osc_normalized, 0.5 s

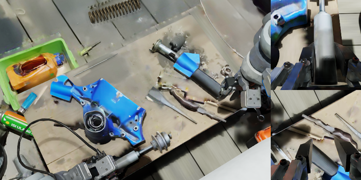R 228 -313 130, -2 19 -98, 40 90 17, 36. L 229 38 38, 0 -67 -74, -100 0 0, 30. Camera 118 54 967, 30 -17 -94, -50 -87 0

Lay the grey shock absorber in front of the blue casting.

[-0.146, -0.639, -0.180, -0.288, -0.294, 0.580, 0.30, -0.001, -0.002, 0.000, 0.000, 0.000, 0.000, 1.00]
